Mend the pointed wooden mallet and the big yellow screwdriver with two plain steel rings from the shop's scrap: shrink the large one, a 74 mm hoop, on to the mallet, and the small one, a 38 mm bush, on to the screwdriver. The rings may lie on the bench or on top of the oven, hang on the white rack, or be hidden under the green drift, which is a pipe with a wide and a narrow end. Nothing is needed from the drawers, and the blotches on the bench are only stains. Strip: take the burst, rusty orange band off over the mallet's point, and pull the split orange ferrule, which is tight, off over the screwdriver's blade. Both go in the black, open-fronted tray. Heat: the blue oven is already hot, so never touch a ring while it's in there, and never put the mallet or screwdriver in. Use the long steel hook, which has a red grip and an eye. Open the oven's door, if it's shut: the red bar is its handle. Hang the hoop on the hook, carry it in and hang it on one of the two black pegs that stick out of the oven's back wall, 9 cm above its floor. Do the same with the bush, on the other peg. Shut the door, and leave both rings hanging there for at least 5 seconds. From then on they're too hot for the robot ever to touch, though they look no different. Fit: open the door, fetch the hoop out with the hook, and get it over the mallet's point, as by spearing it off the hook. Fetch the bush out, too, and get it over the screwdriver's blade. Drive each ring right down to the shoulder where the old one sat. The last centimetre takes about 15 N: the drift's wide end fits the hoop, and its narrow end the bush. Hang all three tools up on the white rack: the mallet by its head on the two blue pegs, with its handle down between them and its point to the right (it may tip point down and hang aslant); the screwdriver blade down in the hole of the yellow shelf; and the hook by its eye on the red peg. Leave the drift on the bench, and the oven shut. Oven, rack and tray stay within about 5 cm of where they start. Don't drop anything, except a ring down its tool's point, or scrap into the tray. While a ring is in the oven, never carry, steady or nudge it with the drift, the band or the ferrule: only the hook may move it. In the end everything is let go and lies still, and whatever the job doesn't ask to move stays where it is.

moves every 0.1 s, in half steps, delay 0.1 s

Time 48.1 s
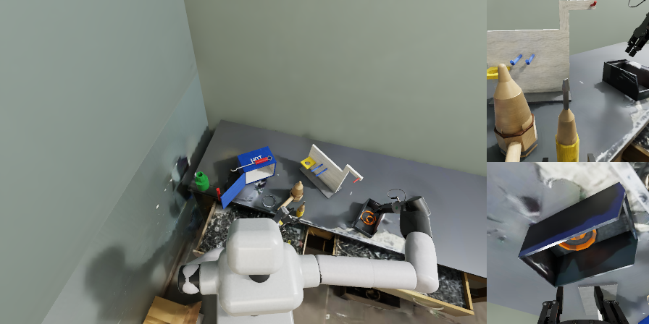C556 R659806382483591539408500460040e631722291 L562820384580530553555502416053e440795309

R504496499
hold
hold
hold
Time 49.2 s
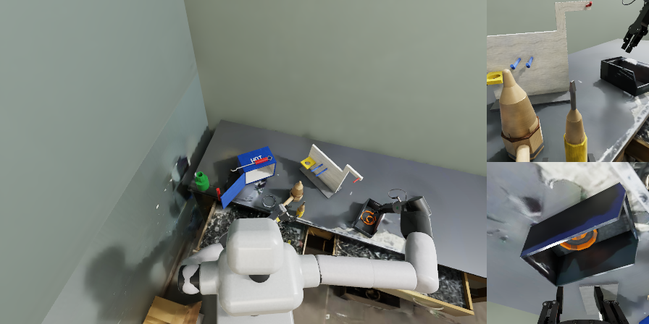C556 R659805382483591539408500461040e631722290 L558818388582531548548508412053e434792314

L411446580524526517500e426442567
L393430586525524521500e420430564
L382420580526524525500e418420558
L377408575526524527500e421412550
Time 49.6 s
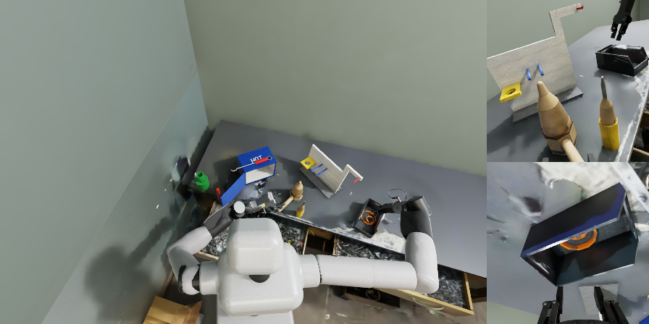C556 R659805382483591539408500461040e631722290 L540808402586537536527527408053e420781325

L373402566524520528500e426410538
L377398555522516528500e434412524
L386404541518514525500e444420514
L402414531515510521500e454432506
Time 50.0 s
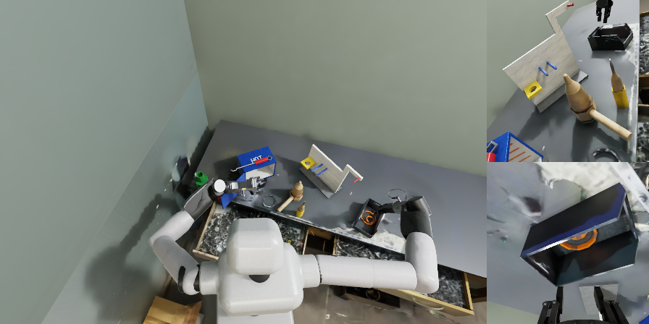C556 R659805382483591539408500461040e631722290 L515790412582549529506543410053e406764332

L426434520512506516500e467450501
L457458509508504509500e481470498
L482482504e492488500
L496496501
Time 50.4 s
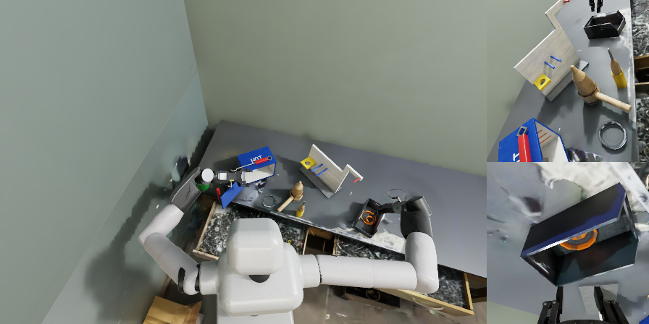C556 R659805382483591539408500461040e631722290 L502779416579555529499549413053e400755333

hold
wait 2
L495506507495498503500e504496507
L484524530483488508500e513486522
L469540558468478513500e523474540
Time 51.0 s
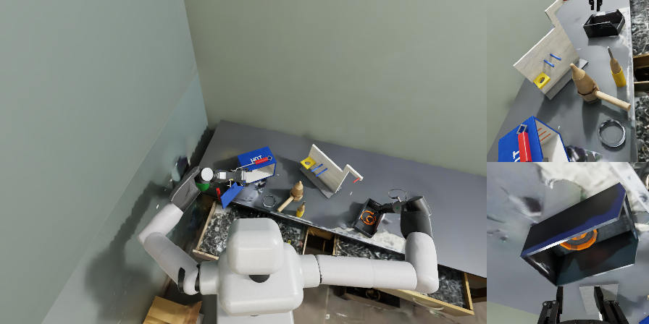C556 R659805382483591539408500461040e631722290 L501780417577557529499546411053e400753334

L452548572457470517500e534460554
L441540578453462518500e539446559
L436526573453460518500e543438556
L436506563459462519500e541438549
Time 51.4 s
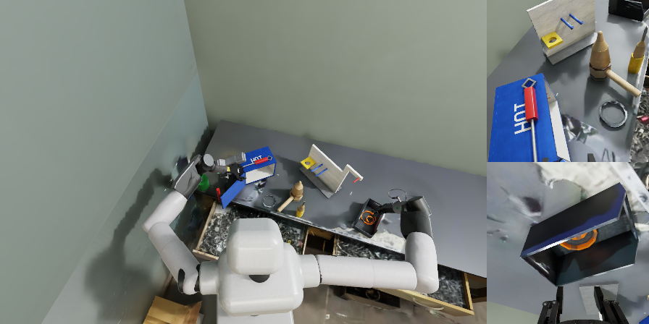C556 R659805382483591539408500461040e631722290 L491790430564573524517516403053e406746343

L447490550470468514500e535446538
L468486531483480508500e521464520
L486494513495492503500e508486509
hold
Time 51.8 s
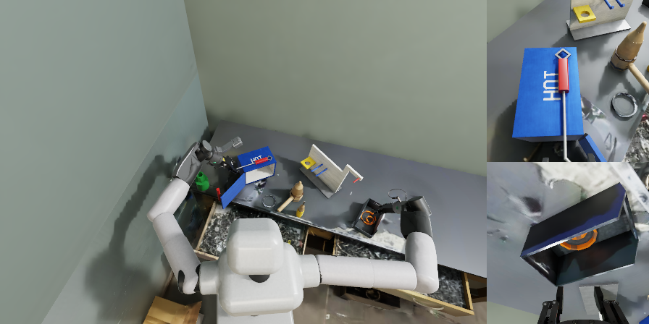C556 R659805382483591539408500461040e631722290 L482789438553582520535500406053e412737350

hold
hold
hold
L507512503500500500472
L515522503500500500472
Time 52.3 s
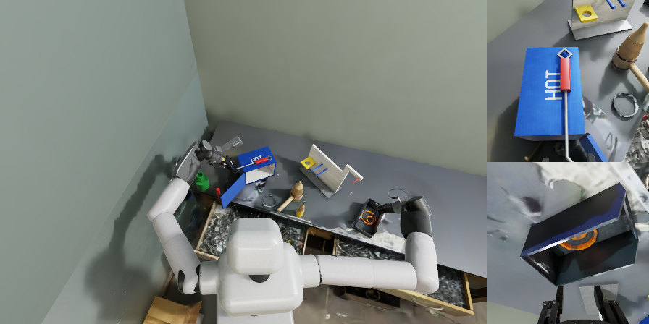C556 R659805382483591539408500461040e631722290 L482789438553582520535500406049e413736350

L517528505498500500482
L517526505
L516524507
L515526505
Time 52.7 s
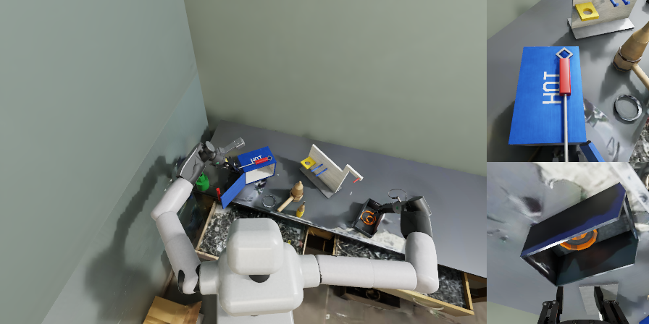C556 R659805382483591539408500461040e631722290 L485793439553583520535500406026e416738352

L513526505
L511520504
L505510503500500500473
L500504502502500500473
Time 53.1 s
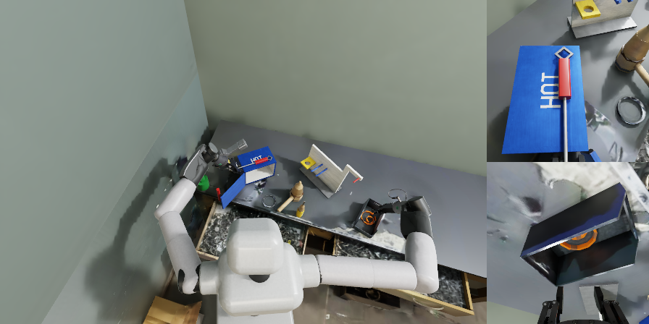C556 R659805382483591539408500461040e631722290 L488797440553583520535500406020e418740353

L498504500502500500485
hold
hold
hold
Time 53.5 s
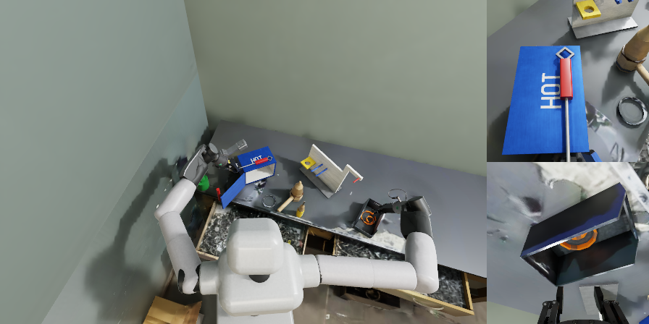C556 R659805382483591539408500461040e631722290 L488797440553582520535500406005e418740353

L502468498
L503434493
L511396483
L519380472
L514420481
